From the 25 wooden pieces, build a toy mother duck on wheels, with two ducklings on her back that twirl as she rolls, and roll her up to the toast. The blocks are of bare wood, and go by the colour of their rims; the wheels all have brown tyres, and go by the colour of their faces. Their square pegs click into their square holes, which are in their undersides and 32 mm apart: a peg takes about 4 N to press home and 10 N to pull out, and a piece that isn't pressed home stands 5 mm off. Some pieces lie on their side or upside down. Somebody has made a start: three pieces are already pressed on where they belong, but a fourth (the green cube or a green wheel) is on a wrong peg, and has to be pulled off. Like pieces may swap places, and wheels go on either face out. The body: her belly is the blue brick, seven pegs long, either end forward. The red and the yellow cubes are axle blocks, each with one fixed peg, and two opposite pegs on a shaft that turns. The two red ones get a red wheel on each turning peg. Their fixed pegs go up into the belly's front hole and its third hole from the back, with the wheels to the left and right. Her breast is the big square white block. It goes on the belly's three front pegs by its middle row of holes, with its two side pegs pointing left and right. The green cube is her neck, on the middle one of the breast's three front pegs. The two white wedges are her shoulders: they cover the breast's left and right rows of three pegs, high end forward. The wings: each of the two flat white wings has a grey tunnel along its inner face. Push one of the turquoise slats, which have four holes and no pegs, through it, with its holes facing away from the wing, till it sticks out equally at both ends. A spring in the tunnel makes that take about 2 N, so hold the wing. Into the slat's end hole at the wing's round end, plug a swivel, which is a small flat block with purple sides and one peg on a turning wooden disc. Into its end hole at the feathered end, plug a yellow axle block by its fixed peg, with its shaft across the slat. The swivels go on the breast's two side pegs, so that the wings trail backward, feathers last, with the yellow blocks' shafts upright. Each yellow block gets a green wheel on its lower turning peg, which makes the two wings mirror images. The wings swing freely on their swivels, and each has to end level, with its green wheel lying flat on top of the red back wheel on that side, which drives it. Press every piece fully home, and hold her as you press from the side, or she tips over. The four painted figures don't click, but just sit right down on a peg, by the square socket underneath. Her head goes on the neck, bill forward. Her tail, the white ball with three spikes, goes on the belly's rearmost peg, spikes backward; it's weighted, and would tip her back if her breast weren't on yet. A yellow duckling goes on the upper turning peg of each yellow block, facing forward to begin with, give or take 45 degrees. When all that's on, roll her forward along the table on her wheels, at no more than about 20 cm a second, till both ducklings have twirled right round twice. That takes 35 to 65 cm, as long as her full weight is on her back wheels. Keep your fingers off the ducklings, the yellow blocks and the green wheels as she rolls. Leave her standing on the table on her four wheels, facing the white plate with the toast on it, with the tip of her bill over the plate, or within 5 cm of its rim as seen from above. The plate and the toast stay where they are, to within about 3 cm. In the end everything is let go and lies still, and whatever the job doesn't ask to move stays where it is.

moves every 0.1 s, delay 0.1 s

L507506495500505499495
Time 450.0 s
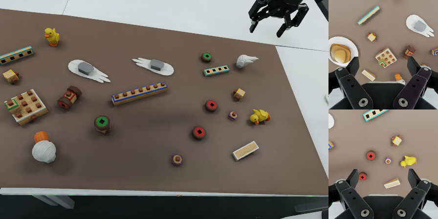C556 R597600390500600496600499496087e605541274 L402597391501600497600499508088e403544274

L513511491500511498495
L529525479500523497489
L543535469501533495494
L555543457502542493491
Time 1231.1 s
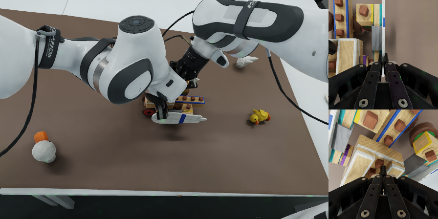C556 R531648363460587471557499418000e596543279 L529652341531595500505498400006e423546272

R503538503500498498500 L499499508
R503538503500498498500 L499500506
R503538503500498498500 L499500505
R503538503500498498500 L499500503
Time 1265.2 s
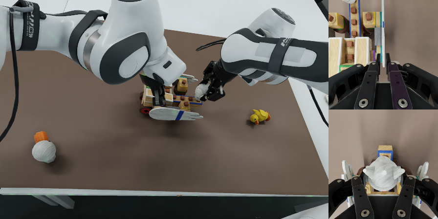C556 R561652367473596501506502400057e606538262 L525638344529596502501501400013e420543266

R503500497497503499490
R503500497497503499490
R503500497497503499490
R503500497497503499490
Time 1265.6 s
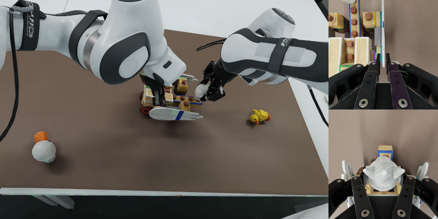C556 R561652367473596501506502400057e606538262 L525638344529596502501501400013e420543266

R503500497497503499490
R503500497497502499490
R503500497
R503500497
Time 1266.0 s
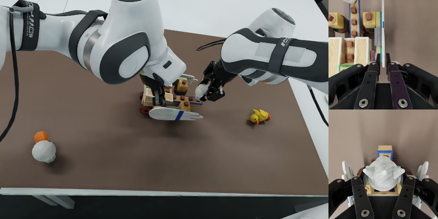C556 R561652367473596500503501400057e606538262 L525638344529596502501501400013e420543266

R502500498
R502501499
R502501500
R503502500
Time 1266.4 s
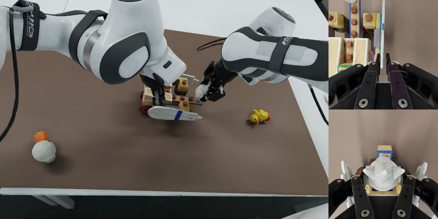C556 R561651366473596499503499400057e606538262 L525638344529596502501501400013e420543266

R503502500
R502502500
R502502501
R502501501
hold
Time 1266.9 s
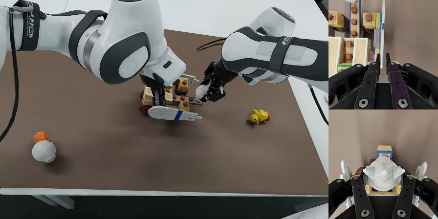C556 R561652366473596498503499400057e606538262 L525638344529596502501501400013e420543266

R501497501
R501492501
R500491503
R498490504
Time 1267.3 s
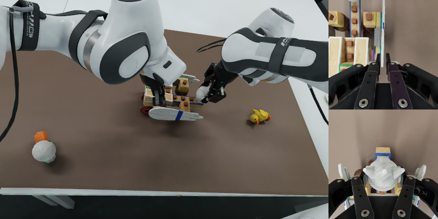C556 R562653366474597497504498400057e606538262 L525638344529596502501501400013e420543266

R497489504
R497489504
R497489504
R497489504
R497489504
R497490503
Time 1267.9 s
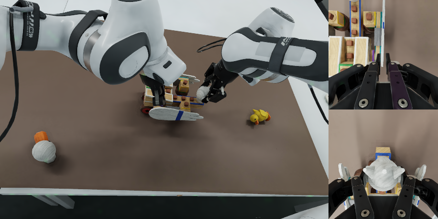C556 R562652366474597497504498400057e606538262 L525638344529596502501501400013e420543266

R498492503
R498494501
R499496499
R499498497
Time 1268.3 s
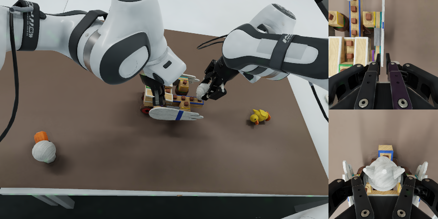C556 R562650367474597498503499400057e606538262 L525638344529596502501501400013e420543266

R499499496
R500499496
R500500496
R500501496
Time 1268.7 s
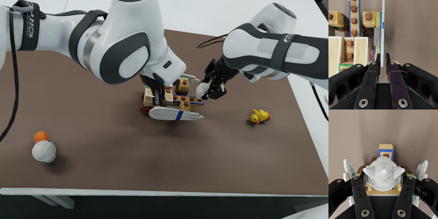C556 R562649367474596499503499400057e606538262 L525638344529596502501501400013e420543266

R501502497
R501502498
R500501499
hold
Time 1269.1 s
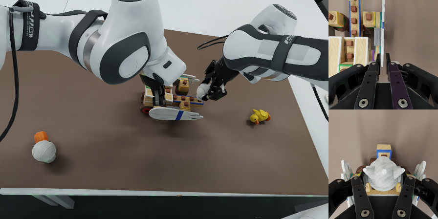C556 R562650366474596498503499400057e606538261 L525638344529596502501501400013e420543266

hold
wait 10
R500502500500502501490
R501503499501503501490
R500503499500503501490
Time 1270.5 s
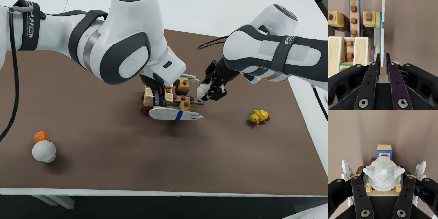C556 R562650367474597499502500400057e606538261 L525638344529596502501501400013e420543266

R499502498
R498500499
R498499499
R498499499
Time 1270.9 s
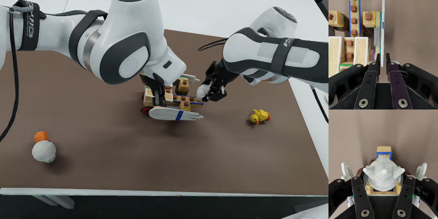C556 R562651367474597500501500400057e606538261 L525638344529596502501501400013e420543266

R498499499
hold
hold
hold
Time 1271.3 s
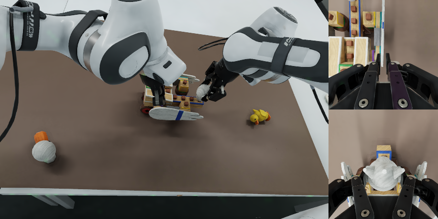C556 R562651366473596500500500400057e607538261 L525638344529596502501501400013e420543266

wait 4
R500503500
R500506500
R500506501
R500505501
R500504501
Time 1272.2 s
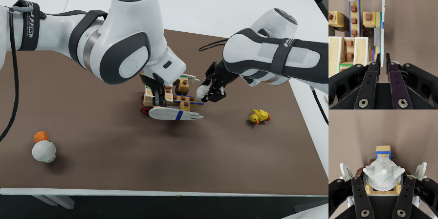C556 R562651366473596500500500400057e607538261 L525638344529596502501501400013e420543266

R500504501
R500504501
R500504501
R500504501
R499504501
R499504501
R499503501
R499503501
R499503501
R499503501
R500503501
R500503501
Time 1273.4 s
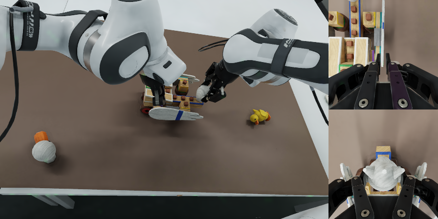C556 R562651366473596500500500400057e607538261 L525638344529596502501501400013e420543266

R499503500500504499490
R499503500500509499490
R500503499500507499490
R502503498500504499490
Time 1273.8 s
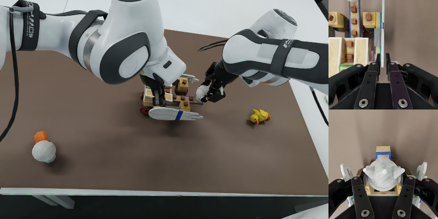C556 R561652366473596501497500400057e606538261 L525638344529596502501501400013e420543266

R505502499500496499490
R507502500500490499490
R506502501500489499490
R505501503499491499490
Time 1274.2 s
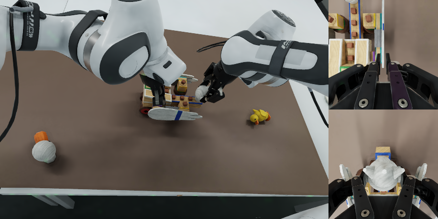C556 R561653366473596500504501400057e606538261 L525638344529596502501501400013e420543266

R503497504499500500490
R502494505499507500490
R501494503498512500490
R501495502499516500490
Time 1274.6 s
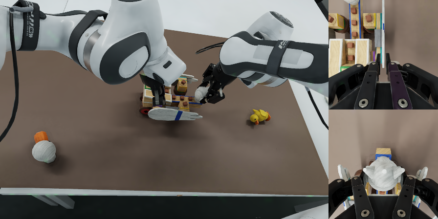C556 R561654366473596500503500400057e606538262 L525638344529596502501501400013e420543266

R501495500499511500490
R501494499500505500490
R503494499501497500490
R505494498501491500490
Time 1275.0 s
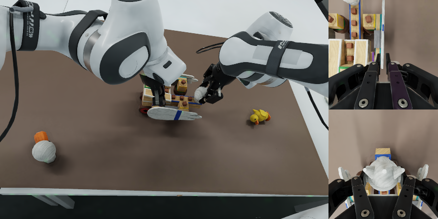C556 R561654366473596500499499400057e606538262 L525638344529596502501501400013e420543266

R505494500501492500490
R506494501500496500490
R505494501499501500490
R504494502499504500490
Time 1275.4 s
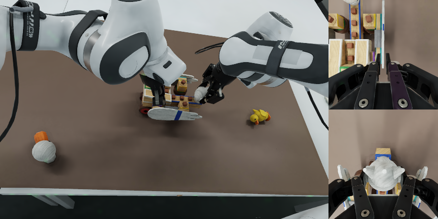C556 R561654366473596500504501400057e606538262 L525638344529596502501501400013e420543266

R504494502499504500490
R504494501499504499490
R504494501499504499490
R504494501499503499490
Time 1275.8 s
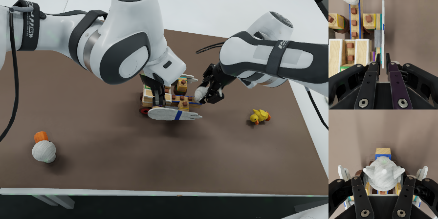C556 R561654366473596500503500400057e606538262 L525638344529596502501501400013e420543266

R504495501
R504495501
R504495501
R504495501
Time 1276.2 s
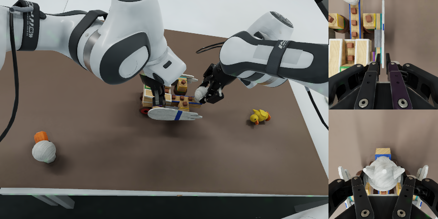C556 R561654366473596500501500400057e606538262 L525638344529596502501501400013e420543266

R503495501
R503495501
R501496501
R501497500
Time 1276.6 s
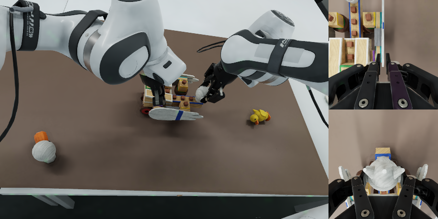C556 R562653367473596499501499400057e606538262 L525638344529596502501501400013e420543266

hold
hold
hold
hold
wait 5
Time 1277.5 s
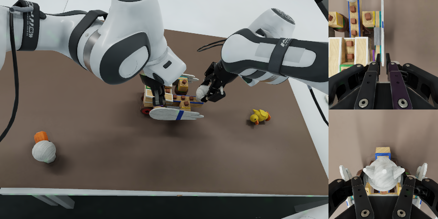C556 R562652367474597499501500400057e606538262 L525638344529596502501501400013e420543266

R499501498
R499501498
R499501498
R499501498
R500504499
R500507499
R500510500
R500512500
R499511501
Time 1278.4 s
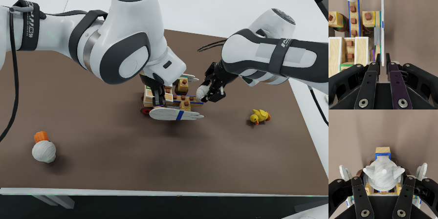C556 R562652366474597500501500400057e606538262 L525638344529596502501501400013e420543266

R499510501
R498509501
R498509502
R498508502
R498508502
R498508502
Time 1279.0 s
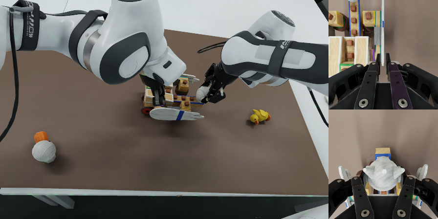C556 R563653366474597500500500400057e606538262 L525638344529596502501501400013e420543266

R497507502
R497505503
R497505503
R498503501
R500500500500500500490
R500500500500500500515
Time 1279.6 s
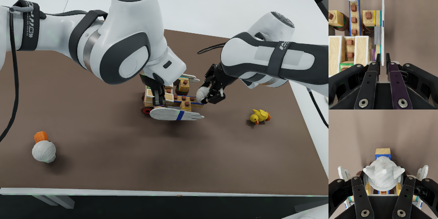C556 R563654366474597500501500400057e606538262 L525638344529596502501501400013e420543266

R500500500500500500515
R500500500500500500515
R500499500500500500510
R500498501
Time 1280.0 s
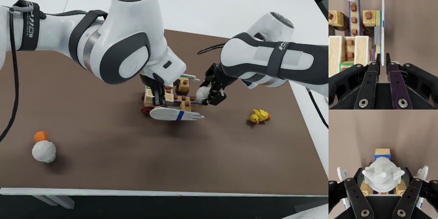C556 R563654366474597499501500400072e606538262 L525638344529596502501501400013e420543266

R500497501
R500497501
R500497501
R500497501
R500497500
R500497500
R500497500
R500497500
R500498500
hold
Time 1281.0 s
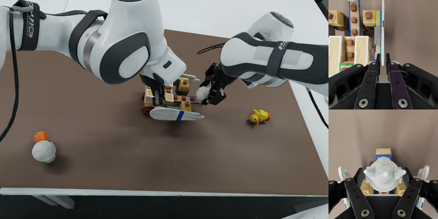C556 R563654367474597500501500400072e606538262 L525638344529596502501501400013e420543266

hold
hold
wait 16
R501497499 L493498506500498501522
R502494499 L485496512499496501522
